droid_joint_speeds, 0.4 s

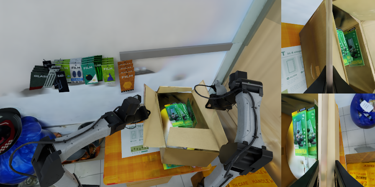R joints -15 102 121 -91 -18 -13, 362 -358 292, 36 22 -91, 5 -98 -21, 23. L joints -45 93 77 -16 2 -54, 343 -39 246, 57 -62 -54, -11 -71 70, 6. Camera -91 -9 873, 68 2 -74, 3 -100 1

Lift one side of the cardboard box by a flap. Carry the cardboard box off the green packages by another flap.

[-0.01, -0.01, 0.09, 0.01, -0.05, 0.00, 1.00, 0.00, -0.03, 0.02, 0.00, 0.00, -0.03, 1.00]
